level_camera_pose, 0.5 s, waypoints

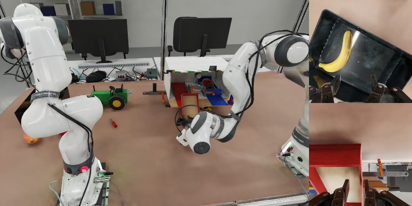R 191 645 872, -3 25 97, -100 3 -4, 29. L -728 534 1053, -1 100 1, 62 1 -78, 59. Camera 723, 0 53 85, 100 -1 0
R548661468497525597400503496029 L318633513499600501562501422059

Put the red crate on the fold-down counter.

R546663471494524597400502494029 L318634513499600501562501422060
